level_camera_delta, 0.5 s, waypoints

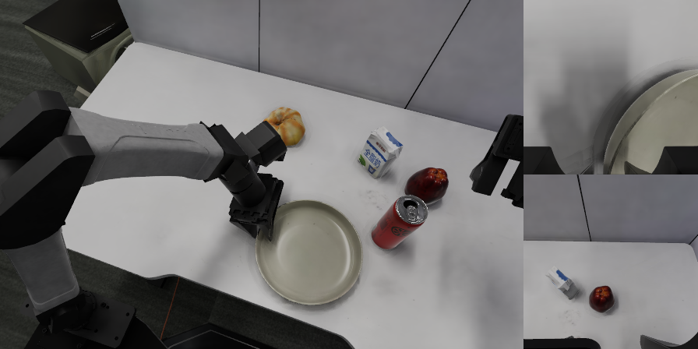R 342 418 217, 20 66 72, 96 2 -29, 74. L 0 645 217, 35 93 -11, 89 -37 -28, 33. Camera 669, 0 88 48, 100 0 0

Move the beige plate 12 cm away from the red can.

R500500500 L499501500500500501467
